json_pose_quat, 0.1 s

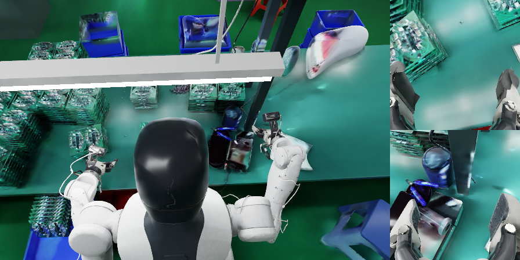R 456 -411 251, 87 16 -46, 15 -99 -5, 95. L 364 361 178, 85 -10 -51, -27 -93 -26, 104. Camera -111 -48 1216, 50 -3 -87, -5 -100 0
{"right": {"position": [0.456, -0.411, 0.251], "rotation": [0.061, -0.853, -0.054, -0.516], "gripper": 0.095}, "left": {"position": [0.364, 0.361, 0.178], "rotation": [0.048, -0.850, 0.184, -0.491], "gripper": 0.104}}

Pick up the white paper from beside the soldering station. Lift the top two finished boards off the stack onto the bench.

{"right": {"position": [0.462, -0.474, 0.231], "rotation": [0.047, -0.901, -0.007, -0.432], "gripper": 0.061}, "left": {"position": [0.363, 0.375, 0.159], "rotation": [0.144, -0.825, 0.239, -0.491], "gripper": 0.079}}
